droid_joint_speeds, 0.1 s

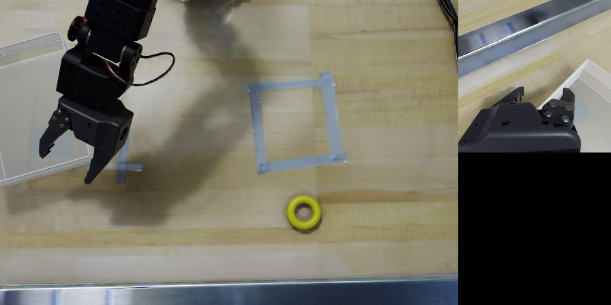R joints 25 -1 33 13 -91, 254 -124 76, 64 -30 -71, -45 -89 -2, 47. Camera 351 46 702, -18 -2 -98, -2 100 -1

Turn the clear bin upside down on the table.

[0.06, 0.20, -0.22, -0.05, 0.01, 0.60]
